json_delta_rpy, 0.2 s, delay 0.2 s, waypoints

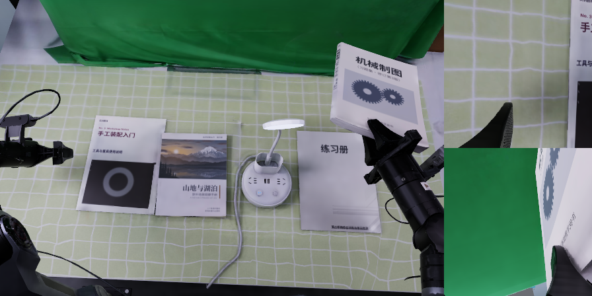R 367 -250 335, 92 33 -20, -26 16 -95, 18. L 350 473 95, 36 -22 -91, 6 -96 26, 98. Camera 54 17 949, 38 2 -93, 8 -100 1

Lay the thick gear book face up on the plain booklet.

{"right": {"position": {"x": -21.5, "y": -26.9, "z": -37.7}, "rotation": {"roll": -1.2, "pitch": 5.4, "yaw": 5.0}, "grip": 0.00}, "left": {"position": {"x": 0.6, "y": -0.3, "z": 0.1}, "rotation": {"roll": 0.2, "pitch": -0.2, "yaw": -0.5}}}
